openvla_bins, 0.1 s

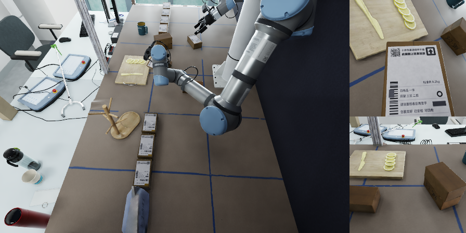R 155 -664 1385, -73 36 58, 5 -82 57, 88. L -80 -329 1182, 0 -5 100, 49 -87 -4, 85. Camera 1003, 1 -57 -82

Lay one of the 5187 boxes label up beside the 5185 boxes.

128 128 128 128 128 128 254 122 143 129 126 128 145 132
